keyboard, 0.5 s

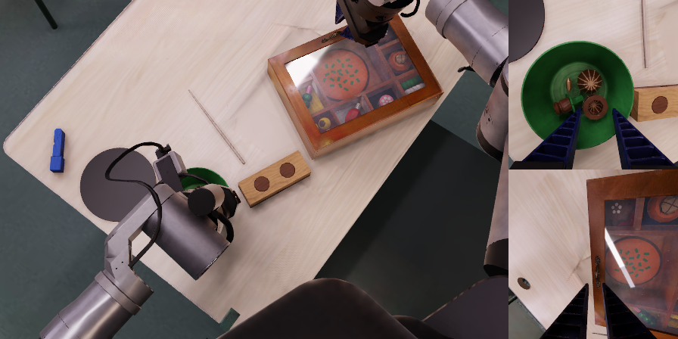R 156 1002 540, -12 97 23, 40 26 -88, 20. L -73 1065 225, 7 94 34, 86 -22 45, 42. Camera 1105, 0 96 27, 100 0 0

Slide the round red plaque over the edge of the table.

R> x1 L> a1 r25 s4 x2
